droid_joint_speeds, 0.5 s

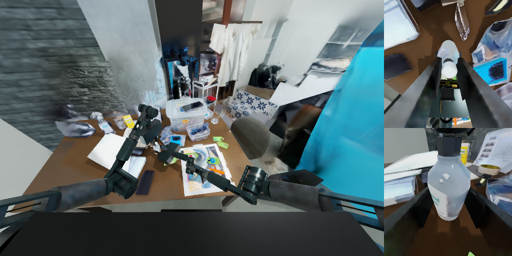R joints -60 114 40 -28 136 17 -130, 563 250 50, 44 86 -25, 89 -46 -2, 44. L joints -120 -104 114 -87 0 121 -91, 568 254 122, 0 1 -100, 89 -45 0, 21. Torso joints 59. Base. Camera 108 2 721, 71 0 -70, 0 -100 0

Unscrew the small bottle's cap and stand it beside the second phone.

[0.00, 0.00, -0.01, -0.01, 0.00, -0.01, 0.00, 0.17, -0.01, 0.06, 0.07, -0.01, -0.13, -0.01, -0.09, 0.89, 0.000, 0.000, 0.000, 0.000]
